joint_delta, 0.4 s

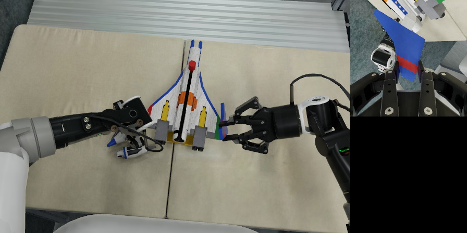R joints -38 -36 36 -81 -51 57 64, 387 -125 226, -10 93 -36, -72 -32 -61, 34. L joints -64 17 -94 -75 -33 13 -80, 429 146 63, 13 30 -95, 80 53 28, 46. Camera 98 -28 962, 39 3 -92, 8 -100 0

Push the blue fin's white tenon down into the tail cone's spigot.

R577525440500358488418466 L478500461496535513522501
